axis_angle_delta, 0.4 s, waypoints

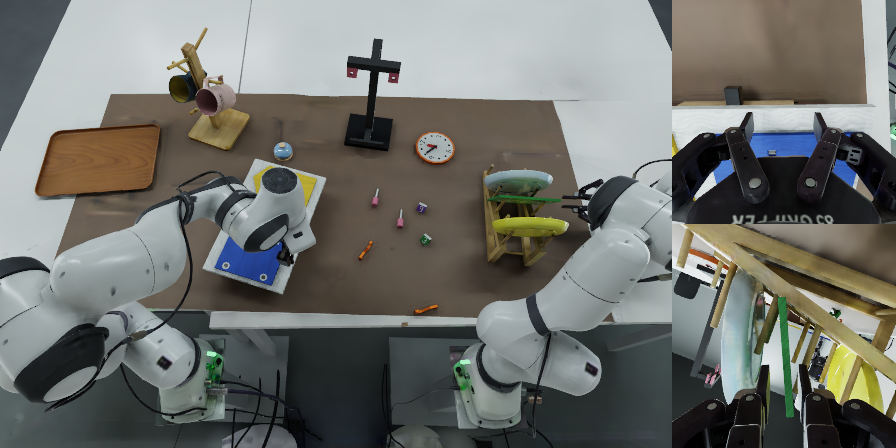R 423 -642 112, 16 96 -22, -94 8 -35, 23. L 265 121 107, -2 1 -100, -96 29 2, 66. Camera -168 -4 1145, 44 1 -90, 2 -100 0

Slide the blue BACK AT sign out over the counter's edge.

right position: 0.0 0.0 0.0; gripper: 2.2
left position: 0.0 0.6 -0.7; rotation: -0.62 -0.69 0.38 1.2; gripper: 6.6
